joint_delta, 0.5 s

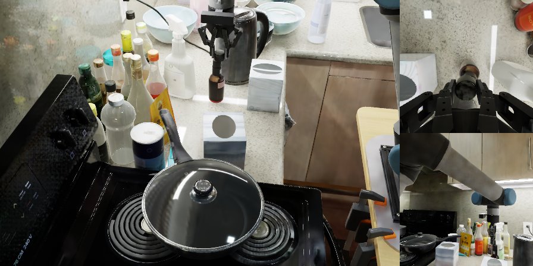R joints -212 -68 86 -108 -90 -122, 608 -225 188, 0 0 -100, 100 0 0, 31. Camera 456 949 860, 14 -75 -65, -98 -18 0

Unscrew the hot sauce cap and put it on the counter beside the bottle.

R539453665382500538469
